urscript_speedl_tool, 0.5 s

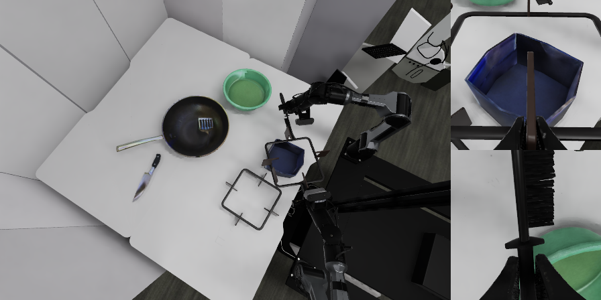R 271 890 465, -23 95 19, -96 -19 -20, 11. L 308 876 129, -12 56 82, 99 0 15, 4. Camera 1095, 0 95 30, 100 0 0

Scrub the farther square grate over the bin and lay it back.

speedl(in_tool([-0.001, -0.026, -0.016, 0.00, -0.01, 0.02]), a=5) # right
rq_move(255) # right
speedl(in_tool([0.002, 0.003, 0.001, -0.01, 0.00, 0.00]), a=5) # left
rq_move(255) # left
